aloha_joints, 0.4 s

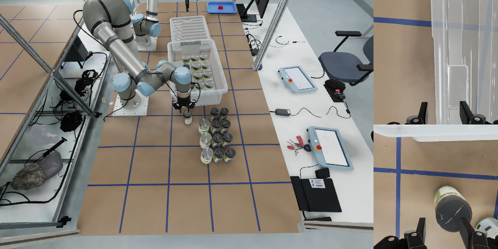R joints 49 -93 123 -120 -89 -134, 404 -545 144, 0 0 -100, 100 6 0, 46. L joints -33 -113 -100 -58 90 51, 432 801 97, 0 -1 -100, 9 -100 1, 44. Camera 427 -1133 997, -1 50 -87, 100 -1 -2
[-0.572, -1.972, -1.740, -1.004, 1.563, 0.895, 0.50, 0.855, -1.622, 2.149, -2.099, -1.561, -2.341, 0.53]

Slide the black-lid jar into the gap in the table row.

[-0.572, -1.972, -1.740, -1.004, 1.563, 0.895, 0.50, 0.661, -1.745, 2.281, -2.138, -1.347, -1.464, 0.52]
